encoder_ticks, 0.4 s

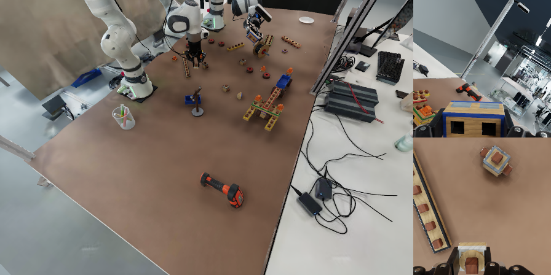R joints 24 -8 29 -159 16 153 -71, 238 -219 99, -3 6 -100, 94 34 -1, 31. L joints -29 30 -14 -107 -140 128 126, 539 -78 288, 32 -95 3, -79 -25 56, 64. Camera 821 -1087 765, -29 48 -83, 87 49 -2
2319,1957,2372,240,2229,3786,1240,31,1717,2393,1886,826,459,3509,3479,64

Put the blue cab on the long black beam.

2304,1939,2491,189,1983,3790,1384,0,1717,2393,1886,826,459,3509,3479,24
